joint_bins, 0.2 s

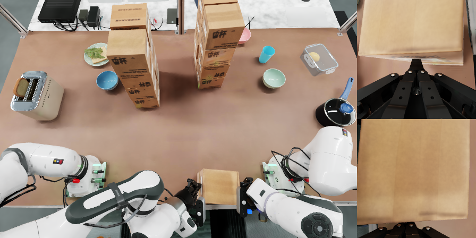R joints 65 -75 64 -167 50 113 -10, -102 -233 209, 24 20 -95, 97 -1 24, 0. L joints -8 -35 -100 -139 8 165 -27, -89 -59 202, 42 -51 -75, -87 0 -49, 1. Camera -96 15 1025, 36 1 -93, 0 -100 -1

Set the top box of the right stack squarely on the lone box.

127 128 132 127 133 128 128 0 132 125 124 127 128 132 127 0
